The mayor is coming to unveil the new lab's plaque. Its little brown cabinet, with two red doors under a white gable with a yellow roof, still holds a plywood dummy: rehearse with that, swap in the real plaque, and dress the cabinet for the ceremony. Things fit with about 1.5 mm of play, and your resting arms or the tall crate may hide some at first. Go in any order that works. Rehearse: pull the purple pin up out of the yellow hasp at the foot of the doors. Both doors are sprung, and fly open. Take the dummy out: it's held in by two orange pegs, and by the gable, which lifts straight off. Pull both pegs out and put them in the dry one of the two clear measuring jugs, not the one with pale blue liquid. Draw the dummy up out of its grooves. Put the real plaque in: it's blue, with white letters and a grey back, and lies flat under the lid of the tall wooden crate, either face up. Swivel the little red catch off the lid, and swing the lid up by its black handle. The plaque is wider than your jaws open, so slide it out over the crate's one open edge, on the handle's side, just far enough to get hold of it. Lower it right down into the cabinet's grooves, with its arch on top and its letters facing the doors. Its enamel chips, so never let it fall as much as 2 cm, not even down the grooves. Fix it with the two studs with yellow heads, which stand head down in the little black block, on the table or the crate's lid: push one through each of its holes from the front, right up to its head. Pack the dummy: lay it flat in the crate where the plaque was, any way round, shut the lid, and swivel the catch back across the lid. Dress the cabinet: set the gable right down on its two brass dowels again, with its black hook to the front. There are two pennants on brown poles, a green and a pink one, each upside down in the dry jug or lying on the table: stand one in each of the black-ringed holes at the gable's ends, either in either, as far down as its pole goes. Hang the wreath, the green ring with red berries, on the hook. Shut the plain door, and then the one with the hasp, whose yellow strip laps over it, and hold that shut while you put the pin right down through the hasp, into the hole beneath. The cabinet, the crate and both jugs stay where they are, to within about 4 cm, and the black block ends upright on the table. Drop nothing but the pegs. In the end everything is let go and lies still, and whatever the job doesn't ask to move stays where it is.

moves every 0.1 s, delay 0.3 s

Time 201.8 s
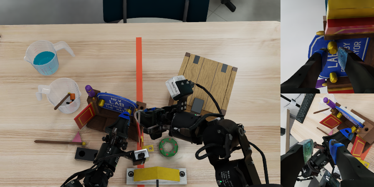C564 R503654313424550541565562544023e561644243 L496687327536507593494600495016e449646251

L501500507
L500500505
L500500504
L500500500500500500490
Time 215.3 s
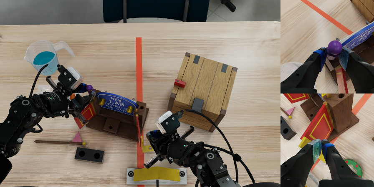C564 R509689311438559552574521564000e562642237 L472680340562555555567499426019e428631262

L499480499
L499480500
L500488500
L501495501
hold
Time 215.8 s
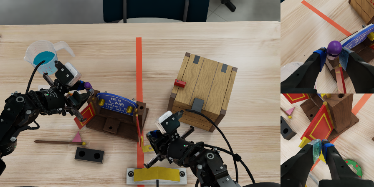C564 R509689311438559552574521564000e562642237 L472674339562556554566499425019e425628261

hold
hold
L496498487500497500490
L491497472499495501490
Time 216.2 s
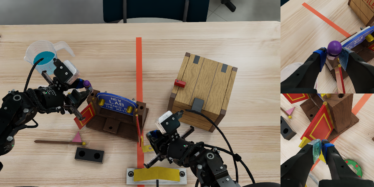C564 R509689311438559552574521564000e562642237 L472672339562556555566500425019e424627260

L490498466498496502490
L492501465499496502490
L491504465499495502490
L490507462498494503490
L493504474498496502490
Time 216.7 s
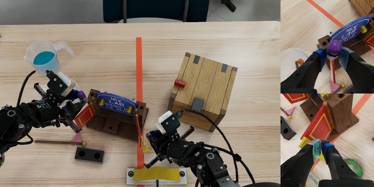C564 R509689311438559552574521564000e562642237 L468671330557558559572501430019e419621253

L493512478498495501490
L487519481499491501490
L485527475497490502490
L485530488498490501490
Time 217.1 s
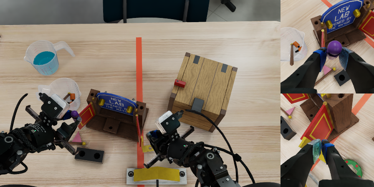C564 R509689311438559552574521564000e562642237 L465673318550560562577502436019e416613246

L485533503498490500490
L485533513499490499490
L490519511500494500490
L492515515501496500490
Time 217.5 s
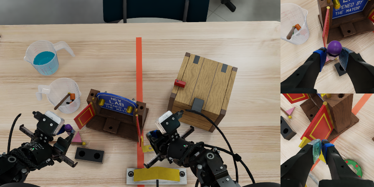C564 R509689311438559552574521564000e562642237 L459683313540562567585502447019e416614244

L493515520501497499490
L493516520500496499490
L494512517501496499490
L497507510
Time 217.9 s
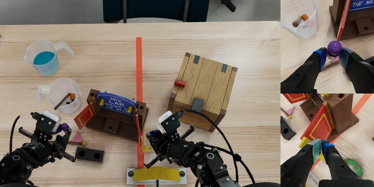C564 R509689311438559552574521564000e562642237 L454692318535563570589501455019e420623244

L501505509
L505504511
L506503511
L504503509
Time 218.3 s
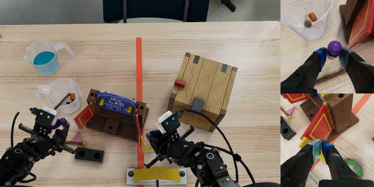C564 R509689311438559552574521564000e562642237 L452696323532563571591500459019e424628247

L503503508
L504503507
L504503507
L504502506
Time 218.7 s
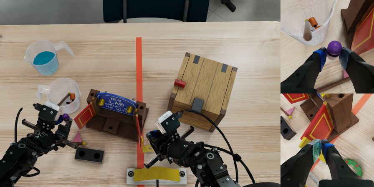C564 R509689311438559552574521564000e562642237 L453697326532562572591500459019e426630249

L502501504
L502500502
L502501500
L502501500
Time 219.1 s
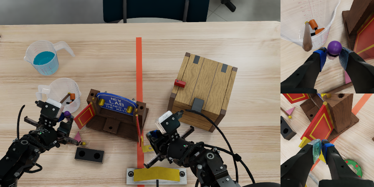C564 R509689311438559552574521564000e562642237 L454698329532562572591500459019e427632250

L502501500
L502500501
hold
hold
hold
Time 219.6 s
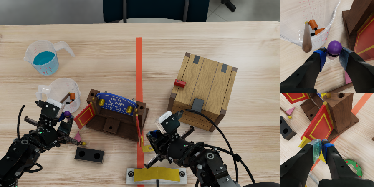C564 R509689311438559552574521564000e562642237 L454698329532562572591500459019e427632250

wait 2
L509500492
L518500485
L525499481499503500490
L526497482498504499490
L527492487499507499490
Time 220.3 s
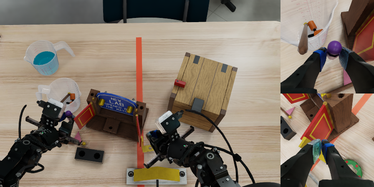C564 R509689311438559552574521564000e562642237 L455698328531562572591501459019e427632250

L527489490500510500490
L526488495500513500490
L526489499500515500490
R488501501 L525490506501517499490
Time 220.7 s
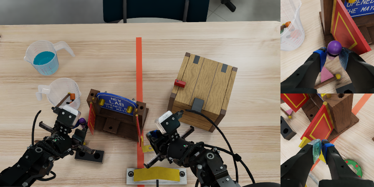C564 R509689311438559552574521564000e562642237 L466696322537563569588500452019e427632248

R476501501500501500500 L523492510501518499490
R469501503500502501500 L516495513501517500490
R470501504499502501500 L513497512501517500490
R474502510499503500500 L507498509501510500490
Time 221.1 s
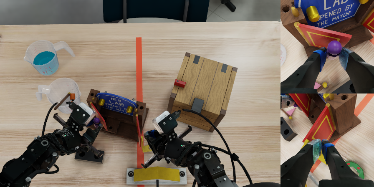C564 R506689312438559552574521564000e560643238 L477693322552563558574499433019e427632252

R476502515 L503497506
R483502519500502500500 L501498503
R489502521500503500500 L501498502
R496502520500503500500 L500498502
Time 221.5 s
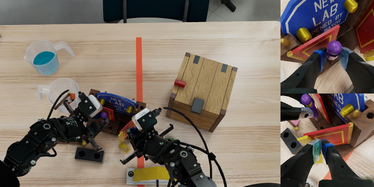C564 R495690315440559554576521562000e552646241 L481693325562564547561500420019e429633258

R500501519e504501520 L500498502
R502499514e509500516 L505496493
R505499508 L508494488
R504501502 L506495486
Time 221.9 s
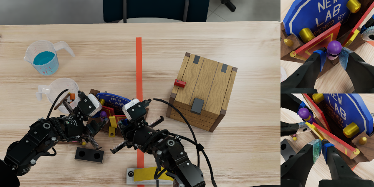C564 R489691321440559554577522560000e547647247 L481693326561563547561500421019e429633258

R505500503 L501498488
R505500503 L501499490
R505500503 L500500493
R504500503e509499506 L498503498
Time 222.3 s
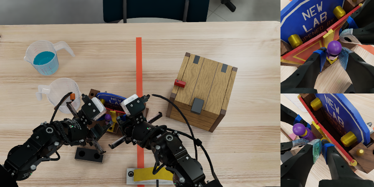C564 R489690323440558554576522561000e549647251 L485690322563562547560500420019e428632257

R504500503e510499507 L496506501
R503500502 L496507502
L498505503
L499504502
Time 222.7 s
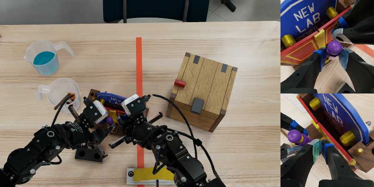C564 R489690323440558555577523560000e550647251 L485690320563562547560500420019e427632255

L499503501
L499503501
L499503501
Re506499505 L499502501
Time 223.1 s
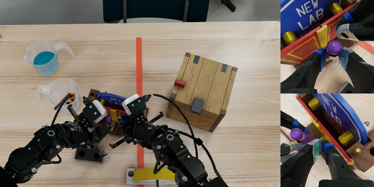C564 R489690323440558555577522560000e551647252 L485691321562562547561500421019e428633256

Re506499505 L498502500
hold
hold
hold
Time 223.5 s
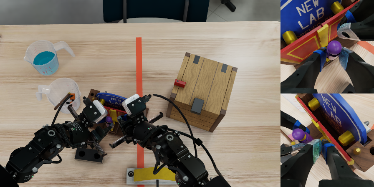C564 R489690323440558555577522560000e552647253 L485692321562562547561500421019e428633256

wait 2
L499503502
L499505503
L500506505
L500505505
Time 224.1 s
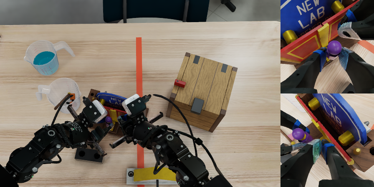C564 R489690323440558555577522560000e553647253 L484692321562563547561500421019e429633256

L499505505
L499504503
L500504502
L500504501
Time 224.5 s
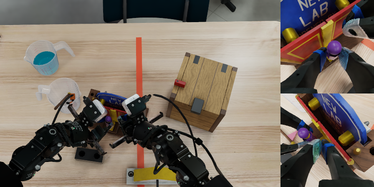C564 R489690323440558555577522560000e553647253 L484695323562563547561500421019e430634257

L500504501
L499505501
L499507501
L499505501
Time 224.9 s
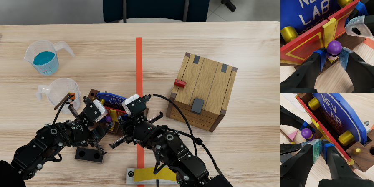C564 R489690323440558555577522560000e553647253 L484696323562562547561500420019e431635258

L499505501
L499506501
L499506501
L499506501
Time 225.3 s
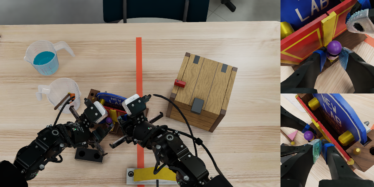C564 R489690323440558555577522560000e553647253 L484698323562562547561500420019e432636259

L499507501
L499505501
L499503501
L500500500500500500490
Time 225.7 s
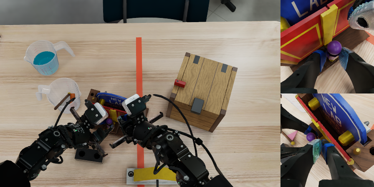C564 R489690323440558555577522560000e553647253 L484701323562562547561500420019e433636259

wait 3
L500500500500500500514
L500500500500500500508
L500500500500500500505
hold
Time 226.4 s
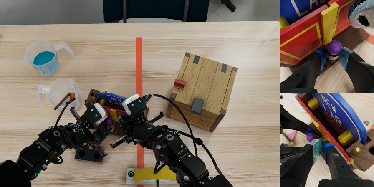C564 R490690323440559555577522560000e553647253 L484701323563561547560499420019e433637259

hold
hold
R508491491 L492493495
R517483483 L485486490
R516482481 L483486489
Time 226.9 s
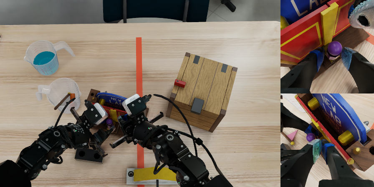C564 R490690323440559555577522560000e554647253 L484701323563561547560499420027e433636259

R513486475499492498500 L490493493
R514490469498485495500 L497498497
R508495475497487496500
R508495475497486497500 L498500500
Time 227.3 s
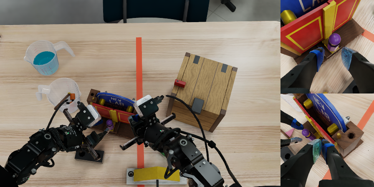C564 R498684321443559558579518559000e560645248 L480697320563562547560499420027e429633256

R513494469497482495500 L498500500
R521497467498481492500 L498500500
R518496467498480493500
R517500467497480493540
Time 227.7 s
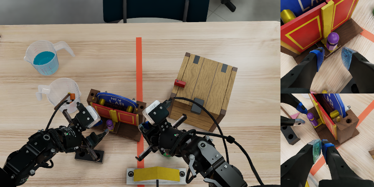C564 R506681313439564548569513571000e570640247 L480697320564562547560499420027e428633256

R517502469497481493540
R514506469496481493540
R513508470497481493525
R510512472497481493511
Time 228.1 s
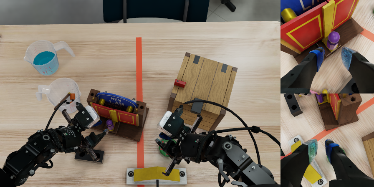C564 R517680304439572533551504586021e582632246 L480697320563562547560499420027e428633256

R508516471496481493500
R505521473496482494500
R504523477496484494500e504496513
R500519480496488495500e504496515
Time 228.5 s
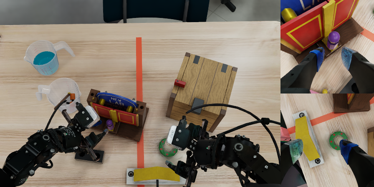C564 R524683297441579519530500595055e587625247 L480697320563562547560499420027e428633256

R501516483496490496500
R499515486496492497500
R497514486496493498500
R494511485496494499500e500500509
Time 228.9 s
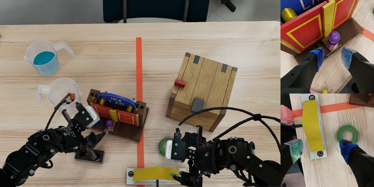C564 R526689292446583508512498599055e588624252 L480697320563562547560499420027e428633256

R495510485496494499500e501497511
R498510486496494498500
R499511487497495498500
R498510487497495499500
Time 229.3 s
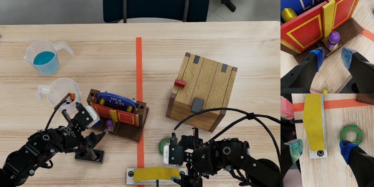C564 R526693290448585505505498600055e588625254 L480697320563562547560499420027e428633256

R495506487496496500500e500500506
R495504488496497500500e500499506
R496503488496498501500
R498503488496498501500
